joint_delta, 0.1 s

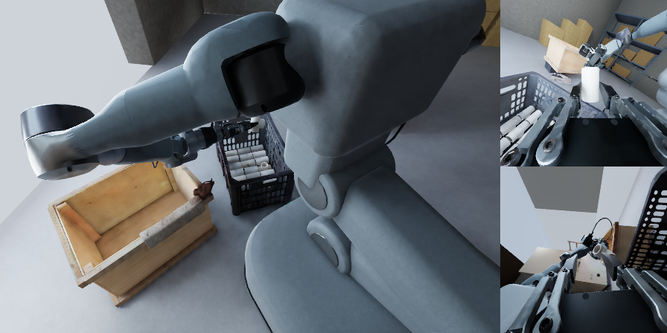R joints -38 24 -50 99 113 -13 -55, 307 -56 398, 24 96 11, 18 7 -98, 48. L joints 10 -31 73 -90 -79 -20 57, 307 30 356, -6 -100 -5, -89 3 46, 33. Camera -273 395 906, 56 -34 -75, -52 -85 -1

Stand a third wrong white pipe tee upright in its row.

R516487516510456546499501 L491505477484595541457489
